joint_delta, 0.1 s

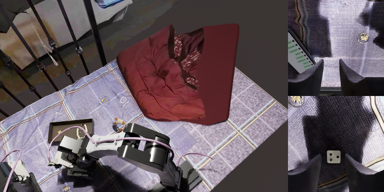R joints 39 107 62 -27 -18 -14, 249 46 33, 4 43 -90, 83 -52 -21, 41. L joints 4 81 56 -51 1 4, 251 226 114, 26 0 -97, 0 -100 0, 27. Camera -37 -30 958, 41 -31 -86, -60 -80 0

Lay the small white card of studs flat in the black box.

R500505501498501504476 L500500500500500500501
